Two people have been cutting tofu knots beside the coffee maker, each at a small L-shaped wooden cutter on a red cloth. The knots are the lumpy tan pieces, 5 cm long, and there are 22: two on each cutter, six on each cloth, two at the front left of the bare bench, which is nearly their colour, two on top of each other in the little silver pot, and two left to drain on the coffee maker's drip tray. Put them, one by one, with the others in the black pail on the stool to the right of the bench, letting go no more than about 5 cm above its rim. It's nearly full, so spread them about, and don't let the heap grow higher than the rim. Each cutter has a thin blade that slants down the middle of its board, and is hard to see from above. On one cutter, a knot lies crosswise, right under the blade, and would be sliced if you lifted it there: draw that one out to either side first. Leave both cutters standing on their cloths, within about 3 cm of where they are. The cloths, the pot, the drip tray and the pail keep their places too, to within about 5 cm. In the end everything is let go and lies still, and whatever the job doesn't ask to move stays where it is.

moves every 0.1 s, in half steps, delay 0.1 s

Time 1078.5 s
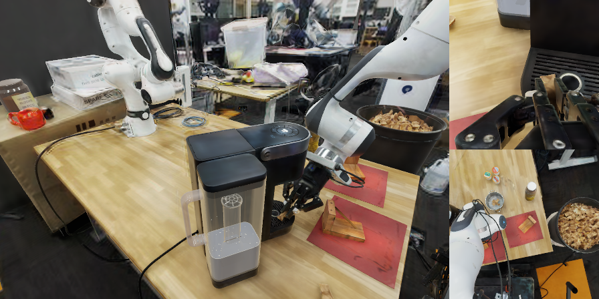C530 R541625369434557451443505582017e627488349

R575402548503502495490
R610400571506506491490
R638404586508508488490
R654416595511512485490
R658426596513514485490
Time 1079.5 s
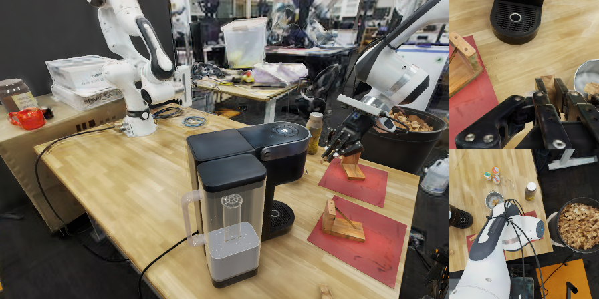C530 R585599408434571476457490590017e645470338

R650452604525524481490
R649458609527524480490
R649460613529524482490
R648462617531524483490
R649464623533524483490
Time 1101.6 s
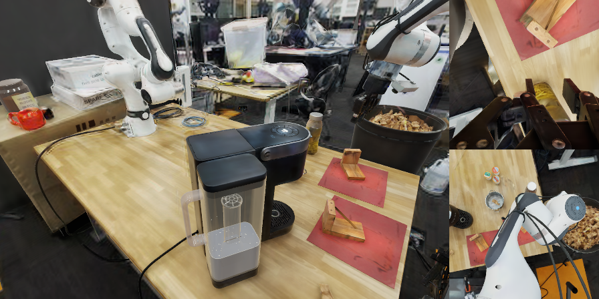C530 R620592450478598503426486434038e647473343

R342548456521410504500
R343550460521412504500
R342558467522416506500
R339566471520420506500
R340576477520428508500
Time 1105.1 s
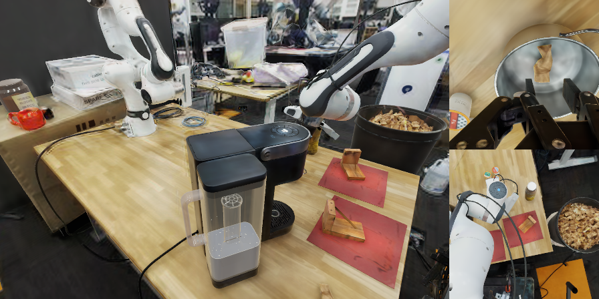C530 R558622431471596499511502401038e629491353

R504494499
R502496500
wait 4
R492522500
R482544500500502500500
R476562501
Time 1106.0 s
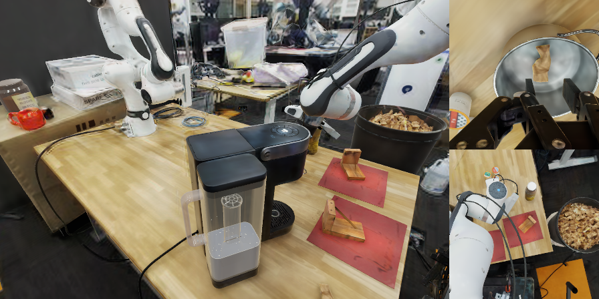C530 R558622430472596499511502401038e629491353

R470576502
R471572506
R470562512
R473542520
R476526521
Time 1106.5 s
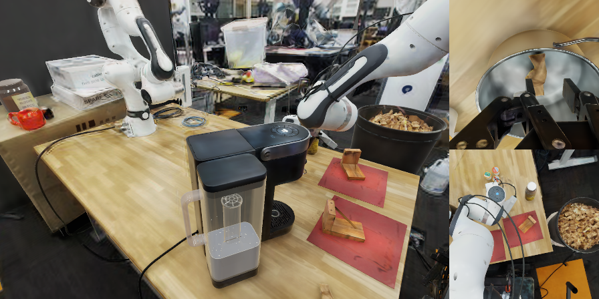C530 R557631428472596498511501401038e627495354

R480518522
R482514520
R481514518
R483516516
R484516513
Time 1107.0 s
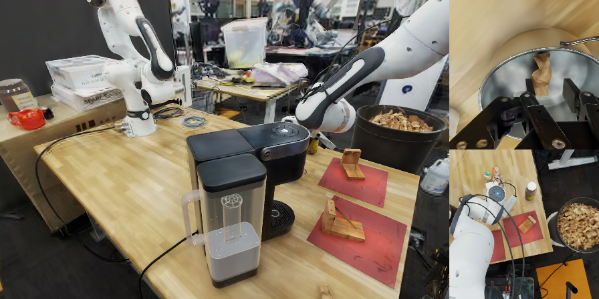C530 R555632429471596499511502401038e626498355

R488514511
R493508507500502498462
R499502504500502498462
R502496502500502498465
R504494499500500498475
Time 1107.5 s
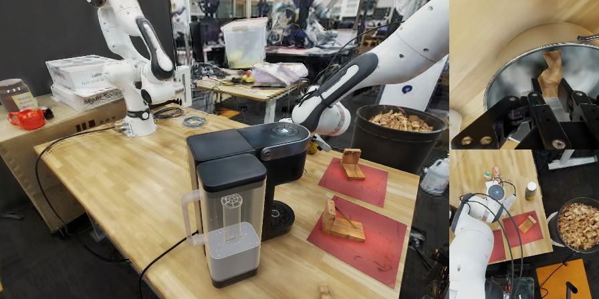C530 R553634431471596500510503401016e625500356

R505494497500500498484
R505496495500498498485
R505496495500498498485
R505496495
R505496495
R505496495
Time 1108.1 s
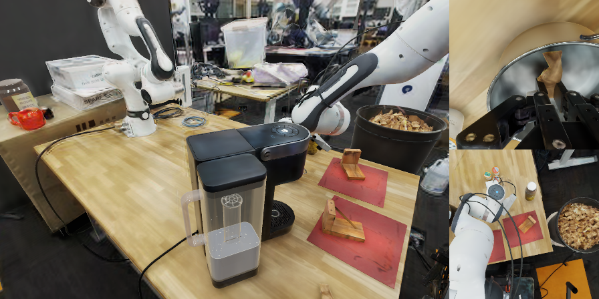C530 R554634431472596500510503401015e625500356

R505496495
R511474494
R517452494
R536414497498508498490
R554384495496514499490
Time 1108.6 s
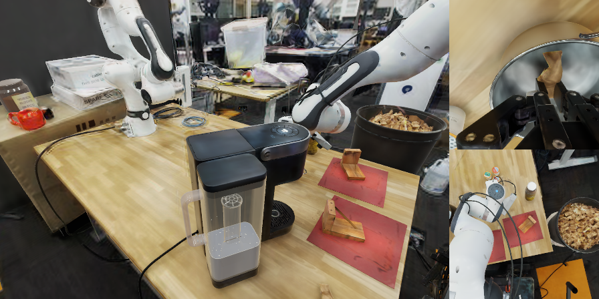C530 R555629432472596500509503400015e627495353

R589368494493528495490
R619364494493538495490
R646374495491550494490
R660386492491556494490
R662398494489566494490
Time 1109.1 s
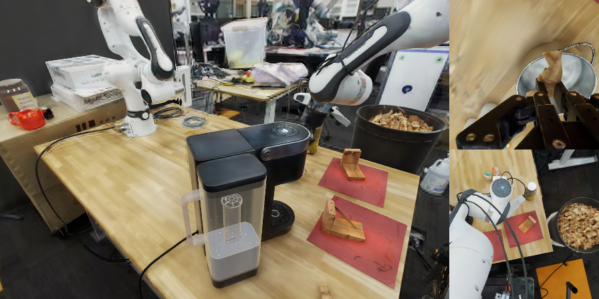C530 R577606437479598504482500402015e634480345

R660408496489572494490
R656416503491578496490
R653420512493580495490
R653428520495584497490
R653434528497586495490
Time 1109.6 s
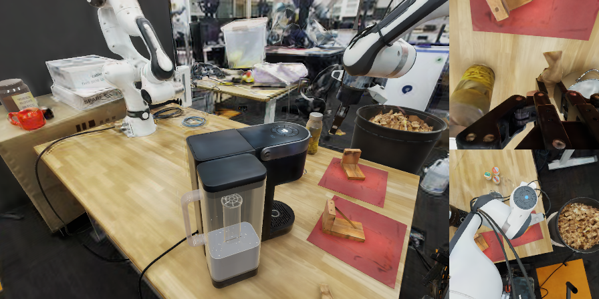C530 R606591442486599508441498420015e641469337

R652444536499586494490
R652454543501586496490
R650468547503586495490
R652478553504586497490
R653490559505582497490
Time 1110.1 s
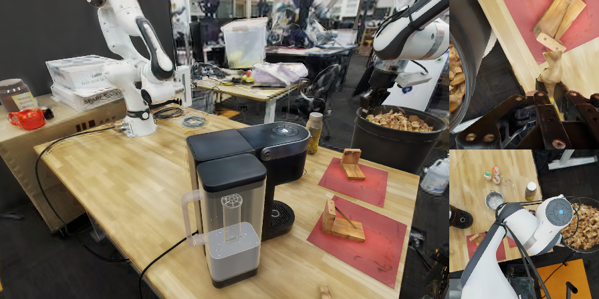C530 R638582450496599514406501465015e647466334

R654500567508580498490
R657518572508574498490
R659534578510570498490
R658554584512564500490
R654566587512558500490
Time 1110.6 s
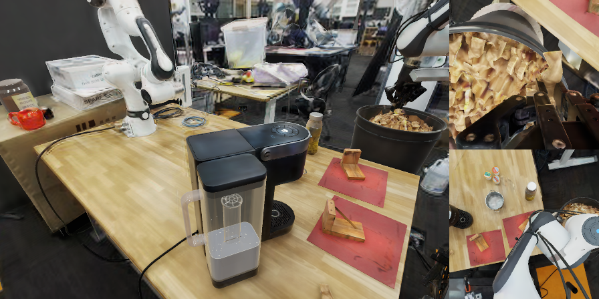C530 R669581457505598517401503514015e651469339

R634576585513546502490
R616582580513538502490
R579580570511526502490
R553574559510516500490
R524554548508508500533
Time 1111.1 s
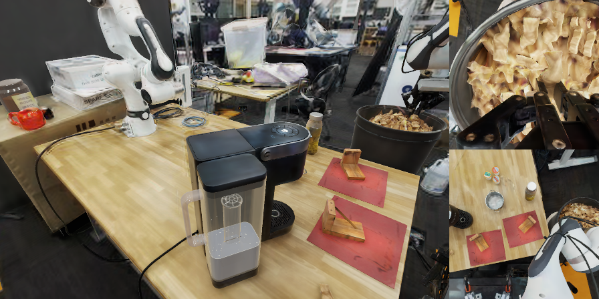C530 R692592464510598519408502538015e654477348

R504536542508504500533
R497522535507500503533
R494514532507500503523
R495514527507500503515
R495516524507500503506
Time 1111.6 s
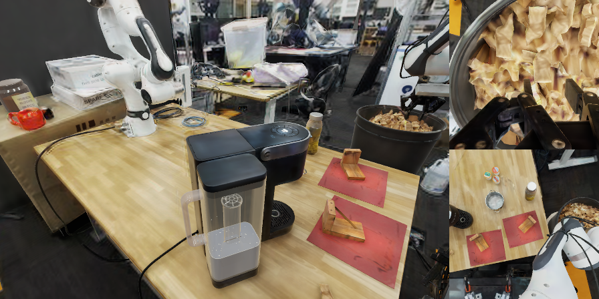C530 R693594467511597520408502540048e654481352

R496518521
R497516515
R500510510
R501502506
hold
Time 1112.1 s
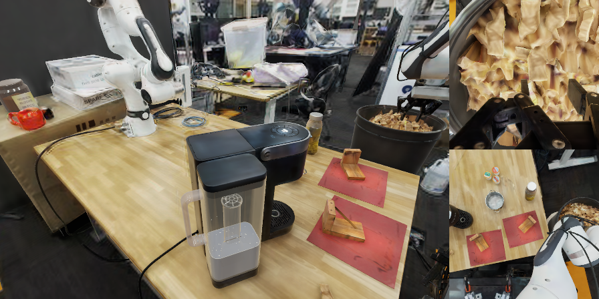C530 R692597470510597522409500541048e654483353

R500494498
R499496496
R497498495
R497498495
R497498495
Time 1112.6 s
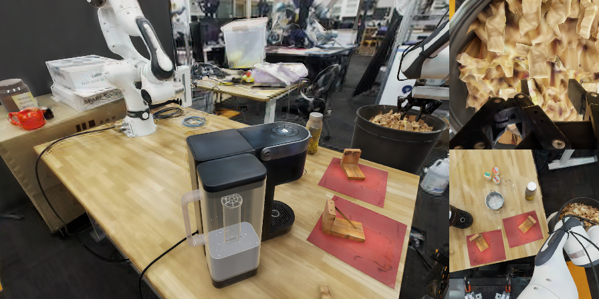C530 R693596470510597522408500540048e654483354

R499498494
R499498494
R499498494
R499498494
R499498494
R499498494
R499498494
R499498494
R499498494
R499498494
R499498496
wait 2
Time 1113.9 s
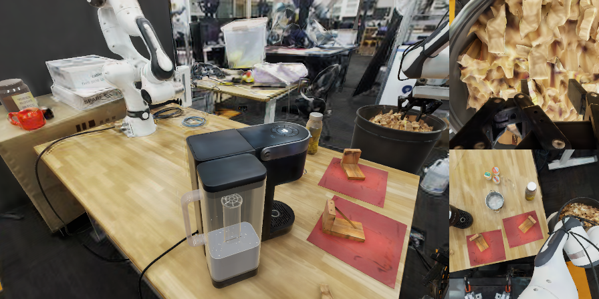C530 R693596470510597522408500540048e654482352

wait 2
R487486486
R476470470498498500500
R448450437
R424436409496496499500
R403436375496496499500
R389444353495498497500
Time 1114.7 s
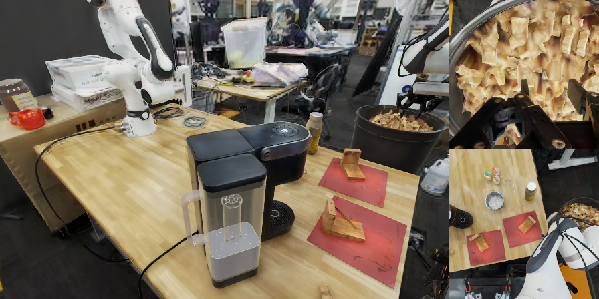C530 R683590461507597521407499537048e652474344

R382460340496500499500
R379474337496502499500
R382486338498502498500
R384492342498502498500
R385496348498500500500
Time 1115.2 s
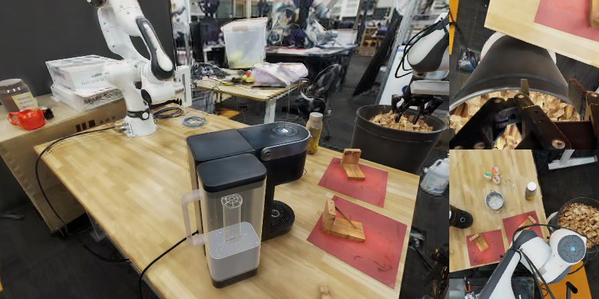C530 R658586433507598516406502533048e650460324

R384500352498500502500
R387502358500500502500
R386506362500500502500
R383510367501500504500
R382512369501500504500
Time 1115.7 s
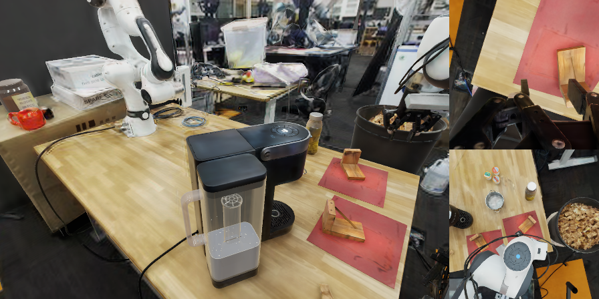C530 R632590402506599510404503528048e655454307

R382516373501500504500
R383518377500500502500
R384522379498502502500
R382524381498502502500
R380526383498502502500
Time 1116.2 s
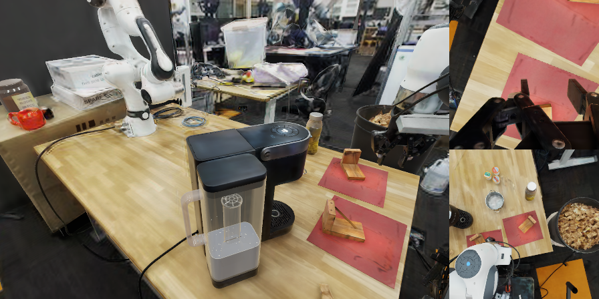C530 R612595377504600507403503523048e657452300

R376528382499502504500
R372530383497504507500
R370532383497504507500
R368538384497504505500
R366546384496504503500
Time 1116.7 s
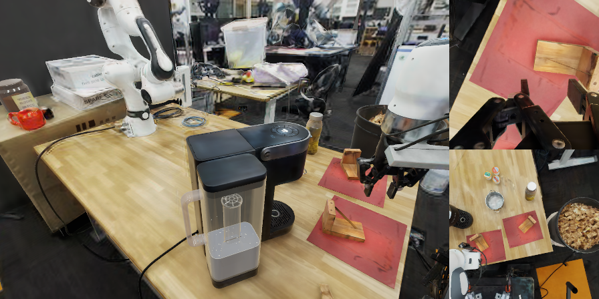C530 R590600352502600504402501518048e651452297

R364554385496504503500
R360560383495506503500
R355570389495506503500
R351578389495506503500
R365592407496508501500
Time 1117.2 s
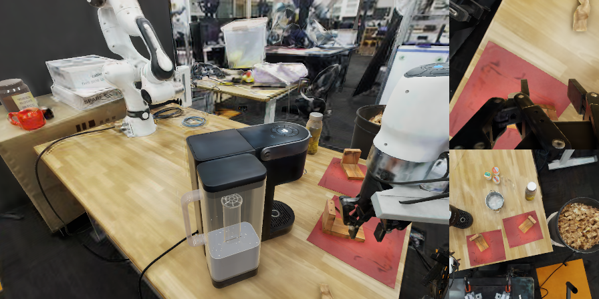C530 R570608327500600502401500514048e638455298

R378606423496508501500
R407604454496508501500
R429598480498508500500
R449572500500508500500
R459546510502508500500
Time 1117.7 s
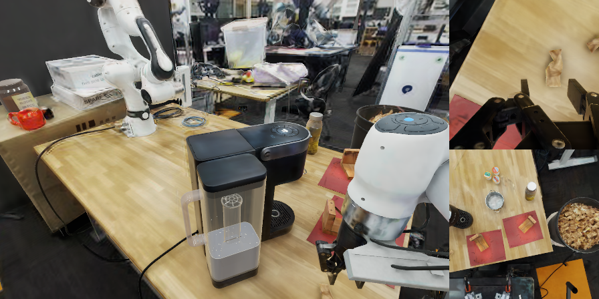C530 R558622314500600499401500514048e622461301

R466526515502508500500
R469516517502508502500
R473512516502508502500
R475512515502508502500
R478512513502506500500
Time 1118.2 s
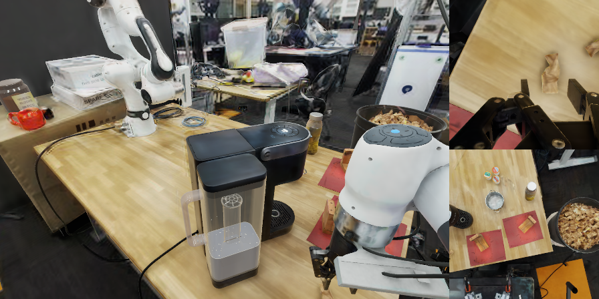C530 R555624315500600499401500516048e617464303

R483512507
R490510502
R498506498
hold
R504496499
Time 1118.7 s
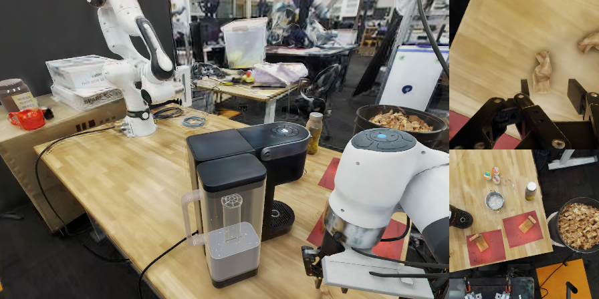C530 R553626316500600499402500518048e615466304

R504494501
R504494501
R502494502
R502494502
R502494500
R502494500
R502494500
R504494499
R504494499
R506496499
R506498499
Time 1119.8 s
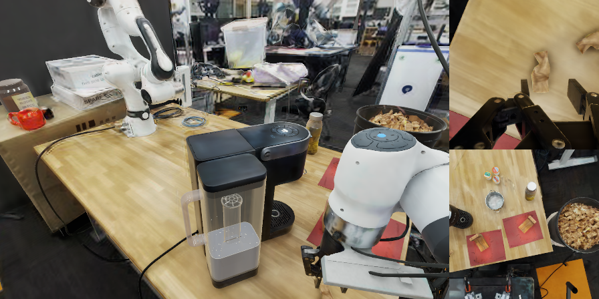C530 R552625316500600500402500518048e615466304

R508500498
R506500499
R506500499
hold
hold
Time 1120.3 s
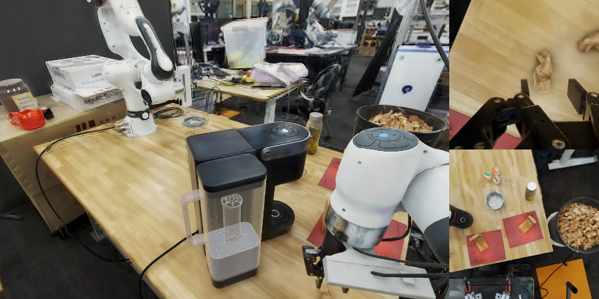C530 R554625316500600500402500518048e614466304

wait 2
R502524500
R504550497502496500500
R504564499
R498576498
R491564498
R485548499
